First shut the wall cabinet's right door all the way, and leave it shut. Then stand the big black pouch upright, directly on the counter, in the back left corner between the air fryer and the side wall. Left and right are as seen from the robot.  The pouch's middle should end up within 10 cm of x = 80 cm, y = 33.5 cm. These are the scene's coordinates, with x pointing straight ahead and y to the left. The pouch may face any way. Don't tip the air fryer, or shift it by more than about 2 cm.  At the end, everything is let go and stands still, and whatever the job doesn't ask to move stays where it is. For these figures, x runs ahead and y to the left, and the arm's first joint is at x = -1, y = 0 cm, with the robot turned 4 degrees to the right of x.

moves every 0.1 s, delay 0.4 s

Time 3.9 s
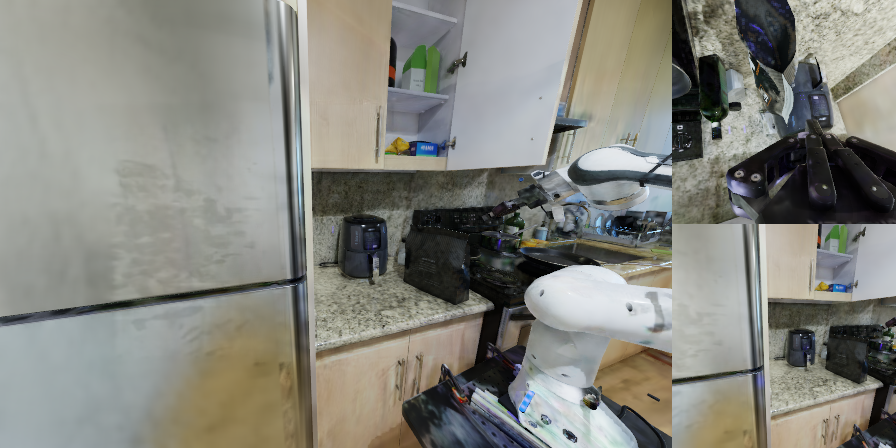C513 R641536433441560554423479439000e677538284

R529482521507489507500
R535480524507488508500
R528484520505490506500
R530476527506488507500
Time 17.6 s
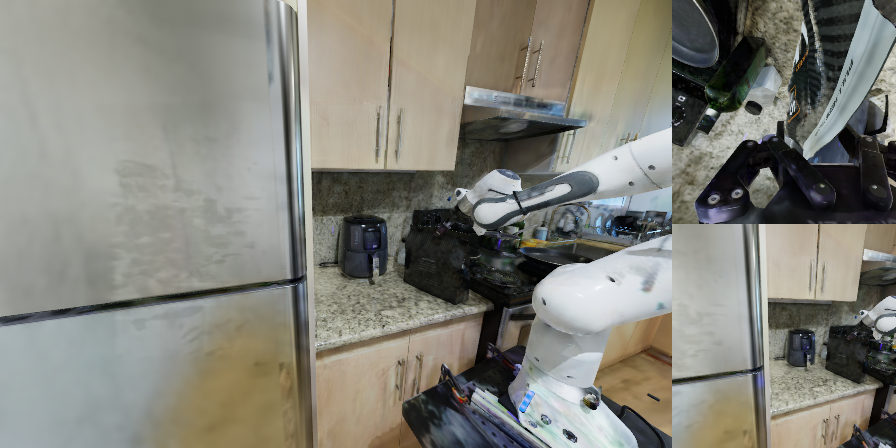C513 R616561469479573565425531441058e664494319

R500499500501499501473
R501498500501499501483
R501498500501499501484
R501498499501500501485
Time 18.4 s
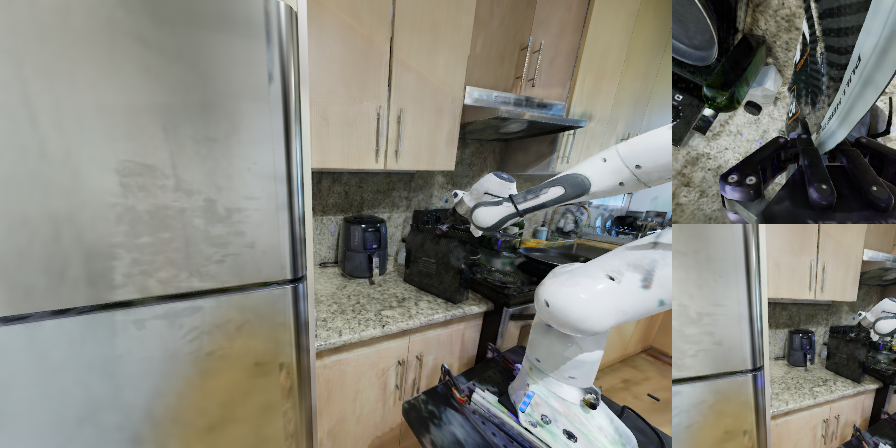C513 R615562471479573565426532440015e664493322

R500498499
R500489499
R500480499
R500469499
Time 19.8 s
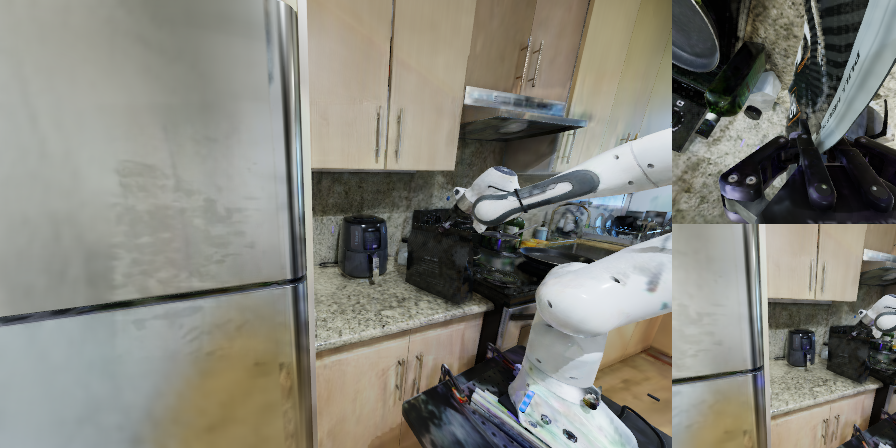C513 R617559469480576562426530440014e667495320

hold
R501505499
R501506500
R501505500
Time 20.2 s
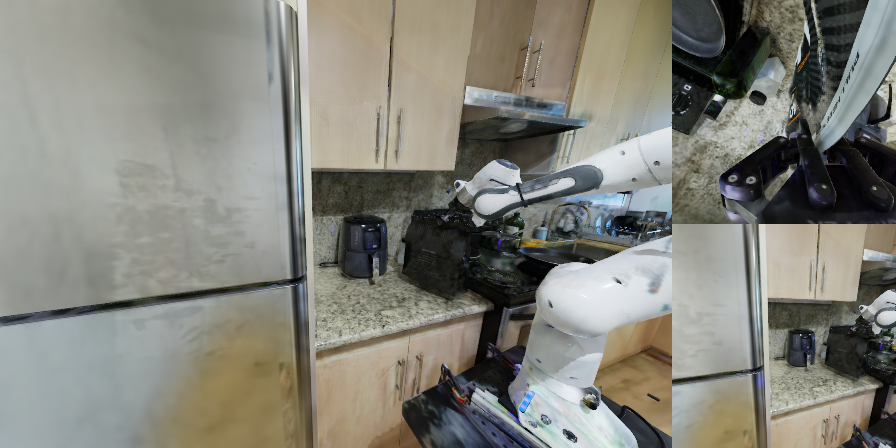C513 R615550471478572566425531441014e668496319

R500504501
R500503501
R500503501
R501502502
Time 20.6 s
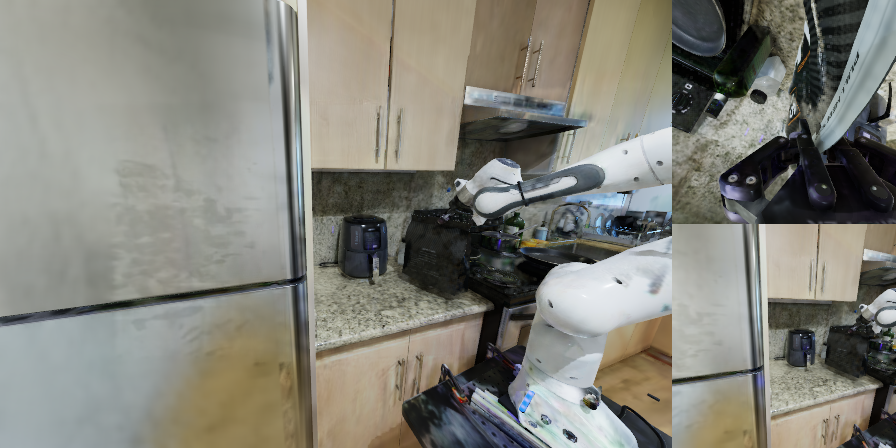C513 R615551470478573565426531441014e668496319

R501501502
R501500502
R501499502
R501499502
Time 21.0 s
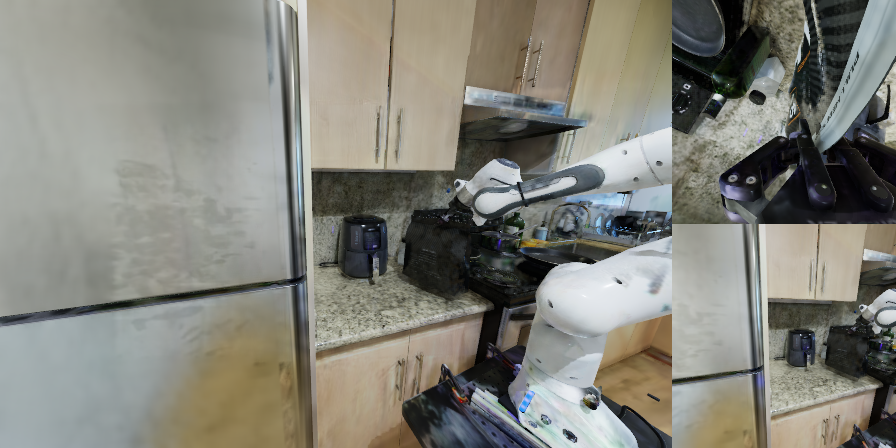C513 R615552470478573565426531440014e668496319

R501499502
hold
hold
hold
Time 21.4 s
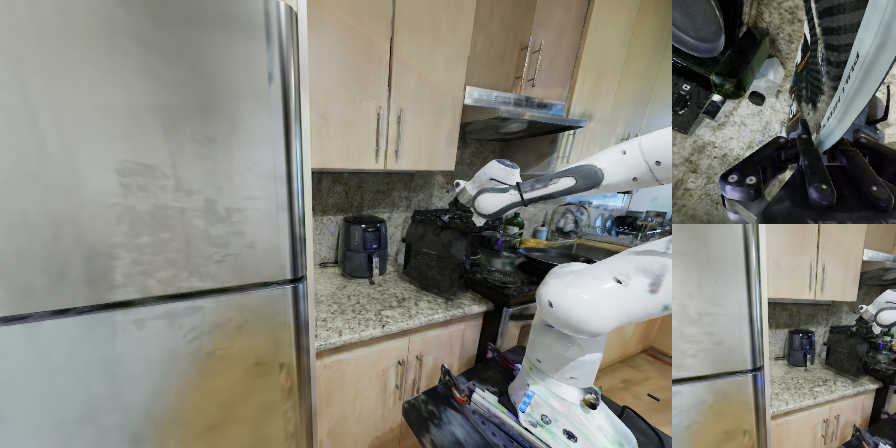C513 R615552470478573565426531440014e668496319

hold
hold
R489500490500501500490
R478500480500502500490
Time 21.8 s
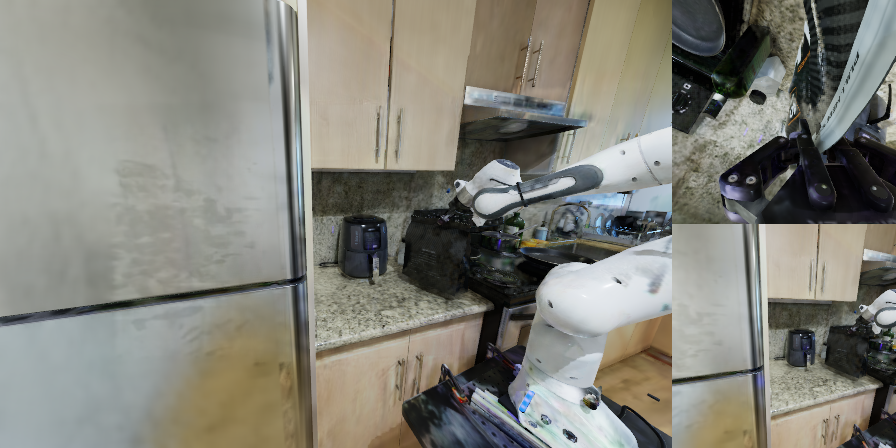C513 R615552471478573565426531440014e667496319

R473500476
R467499469500504500490
R466498465500504501490
R466498461500505501490
R467498459500505501490
R469499458499505501490
R471499458499506501490
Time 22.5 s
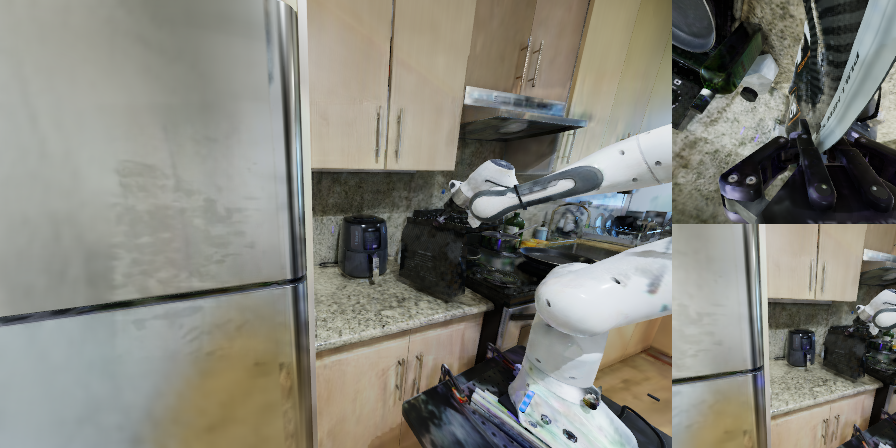C513 R606552465479573565427533440014e665496316

R483499468499506500490
R483499469499506500490
R481499469499505500490
R476498467498505500490
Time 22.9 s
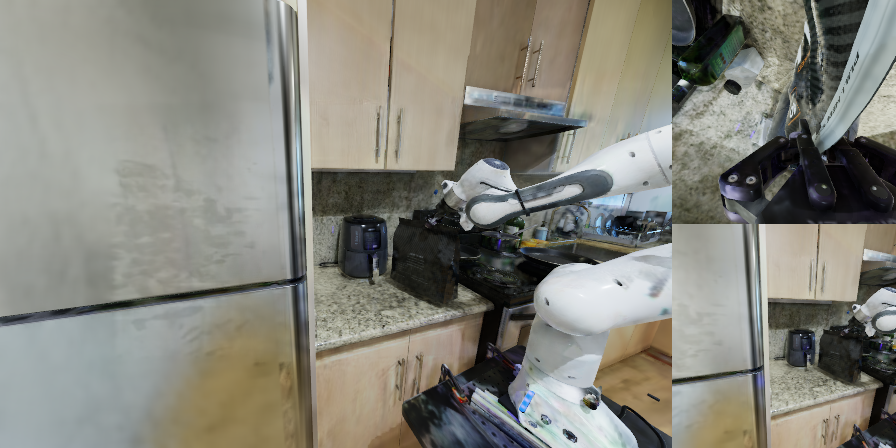C513 R593552455479572566426532441014e664498311

R482498473498505500490
R479498472498505500490
R477498473499505500490
R472499470499505500490
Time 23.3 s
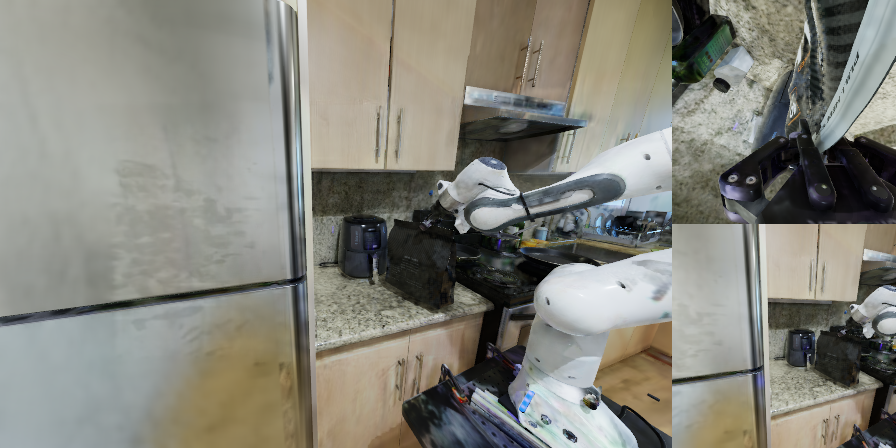C513 R584552448480572567425532442014e663500308

R481498477499505500490e505503499
R479498479499505500490e502499502
R477497481499505499490
R471496482499506498490
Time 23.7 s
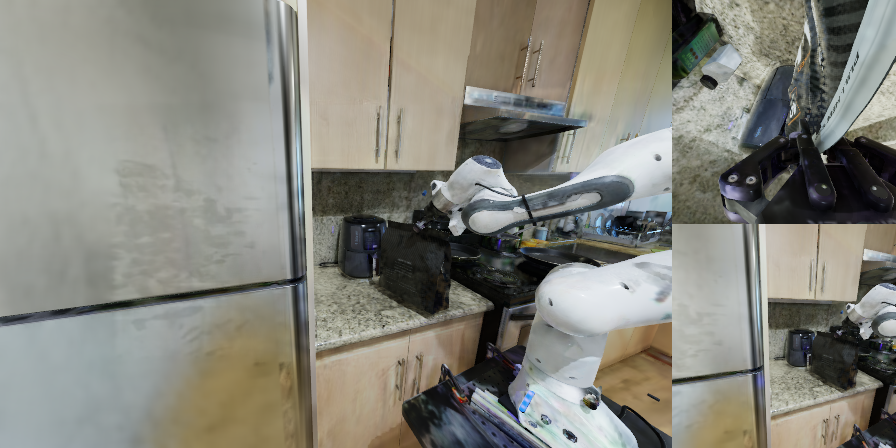C513 R575552440479572566425532442014e663501307

R478495488499506498490
R474495492498506498490
R470496495498506498490
R465496496498506498490
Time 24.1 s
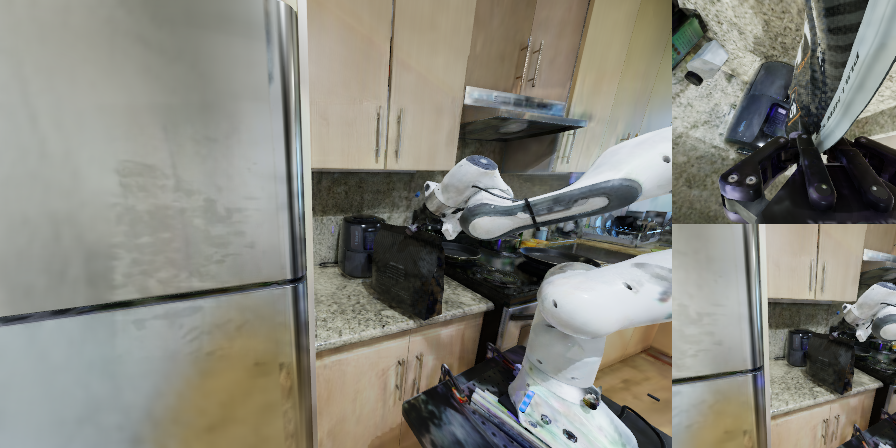C513 R565553433478572566425531441014e663500307

R473497499498506498490
R471497503498507498490
R469497508499507498490
R465496511499507498490
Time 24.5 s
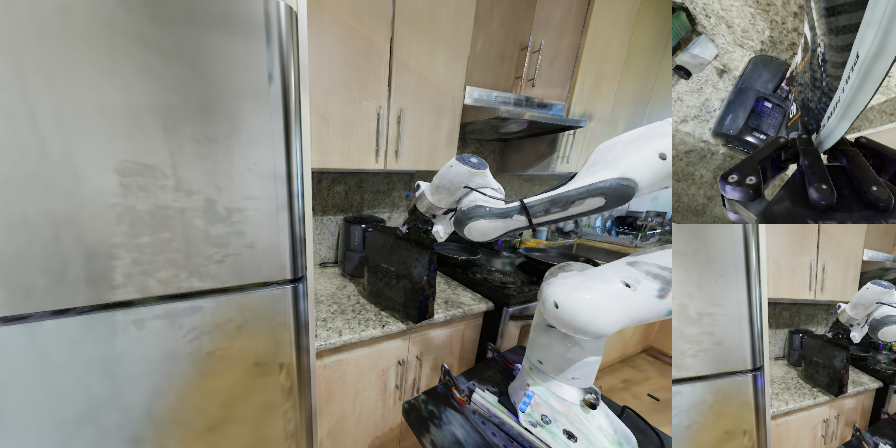C513 R554552428477571566426531441014e659497309

R475495513499507498490
R474495519500508498490
R472495525500508498490
R468494529501508498490
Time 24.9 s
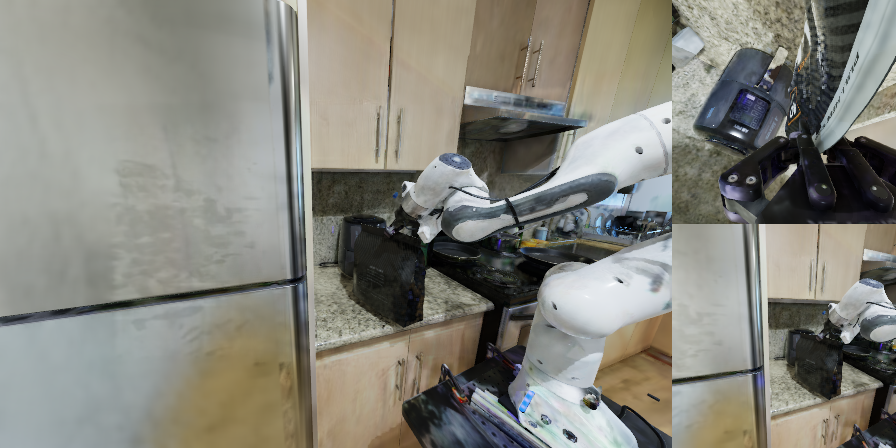C513 R542553426477572565426530440014e652492314

R477494527501508497490
R476494531501508498490
R475494535502508497490
R472494539502508497490
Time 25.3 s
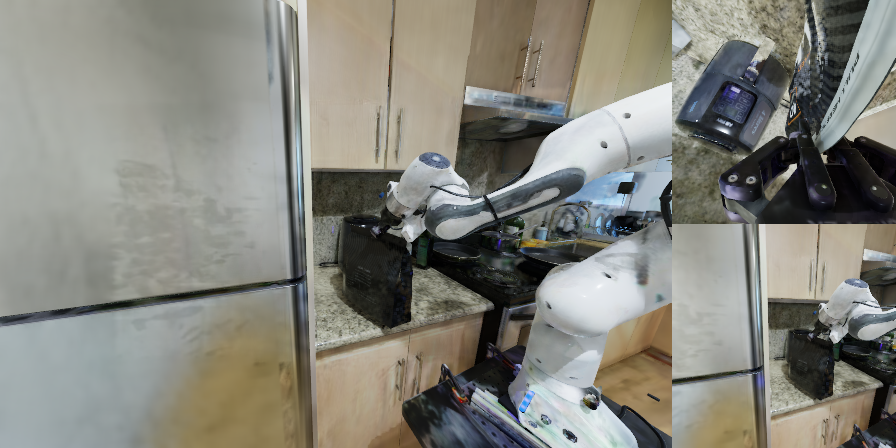C513 R531553427477573564425529440014e643488320

R481494535502508497490
R481494539502509497490
R481493542502509497490
R478492546503510497490
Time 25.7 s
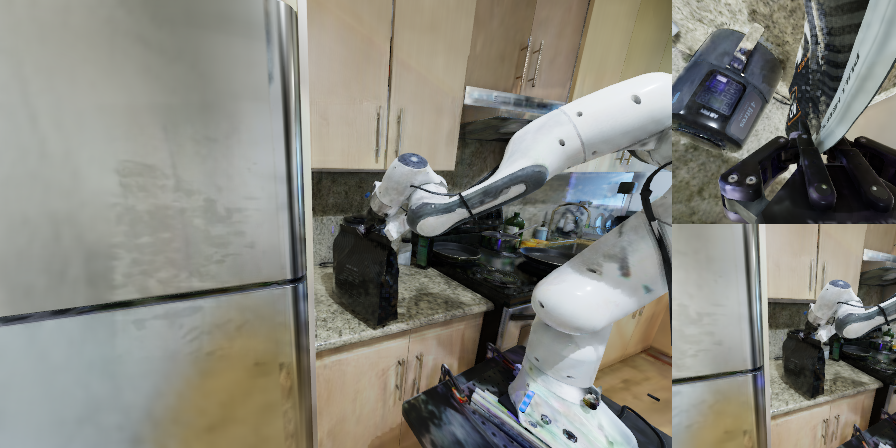C513 R520553432477573564425529440014e634485328

R485492540502509497490
R484492543502509498490
R484492546502510498490
R482492550503510497490
